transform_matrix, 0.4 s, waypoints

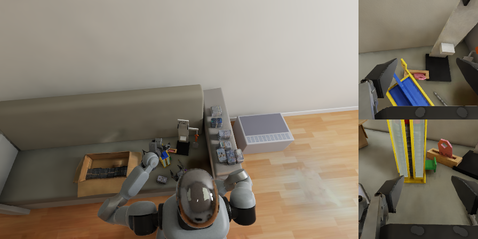R 404 83 80, 84 43 -33, 45 -89 -1, 70. L 535 139 287, 72 -27 -64, -21 -96 17, 86. Camera -102 50 1534, 56 -3 -83, -9 -100 -3
right matrix: 0.297 0.449 0.843 0.404 0.143 -0.894 0.425 0.083 0.944 -0.006 -0.329 0.080; gripper: 0.070
left matrix: 0.663 -0.213 0.717 0.535 -0.016 -0.963 -0.271 0.139 0.748 0.168 -0.642 0.287; gripper: 0.086

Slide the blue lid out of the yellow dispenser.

right matrix: 0.202 0.423 0.883 0.417 0.102 -0.906 0.411 0.123 0.974 0.007 -0.227 0.076; gripper: 0.088
left matrix: 0.835 -0.401 0.378 0.555 -0.297 -0.905 -0.304 0.142 0.464 0.142 -0.874 0.301; gripper: 0.082
